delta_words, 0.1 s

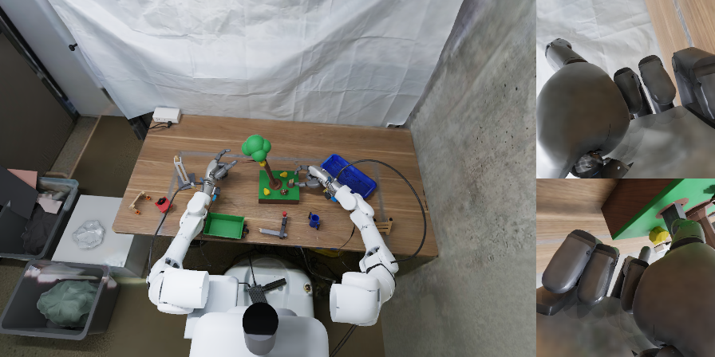R 159 1213 727, -77 63 5, 2 10 -99, 40, tips -32 -142 236, -30 -193 237, -7 -141 131, 15 -145 126, 32 -144 125. L -140 1142 792, 91 -10 41, -33 42 84, 95, tips -60 109 237, -62 219 236, -17 134 146, 1 139 144, 16 149 121. Camera 1299, 2 86 51, 100 -2 0

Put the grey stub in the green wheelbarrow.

R left 10 down 7 away 1 tipaway 0 close 1
